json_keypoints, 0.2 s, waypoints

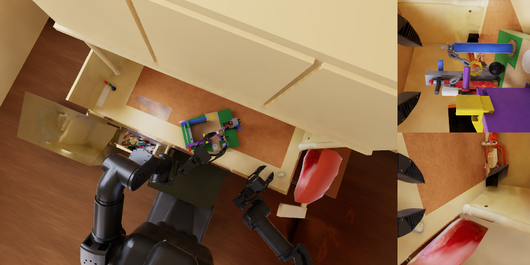R 478 -330 63, 77 -44 -46, -40 -90 20, 40. L 525 -28 200, 86 -48 -17, 49 87 1, 70. Camera 413 46 1126, 11 4 -99, 38 -93 0
{"right": {"points": [385.5, -277.4, 118.9, 489.6, -303.4, 57.4, 465.8, -357.4, 69.3]}, "left": {"points": [421.0, 29.4, 220.3, 546.3, 11.4, 200.3, 502.7, -67.0, 199.0]}}

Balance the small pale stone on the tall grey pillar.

{"right": {"points": [386.9, -280.8, 114.9, 488.9, -314.9, 53.6, 459.2, -367.5, 64.1]}, "left": {"points": [421.1, 29.4, 220.4, 546.4, 11.6, 200.4, 502.5, -67.3, 199.1]}}
